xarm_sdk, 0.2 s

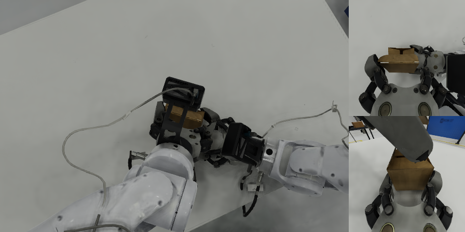R 370 -80 45, 70 71 -9, 71 -70 -1, 90. L 390 -68 122, 49 -50 -71, -68 -73 4, 102. Camera 222 36 908, 22 -11 -97, -44 -90 0
right.set_servo_cartesian([369.6, -80.4, 44.9, -172.1, -84.5, 37.4])
right.set_gripper_position(747)
left.set_servo_cartesian([389.7, -67.7, 122.1, 177.1, -44.4, -41.0])
left.set_gripper_position(841)

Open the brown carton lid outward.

right.set_gripper_position(702)
left.set_servo_cartesian([410.4, -76.6, 138.0, 178.5, -36.4, -41.9])
left.set_gripper_position(850)
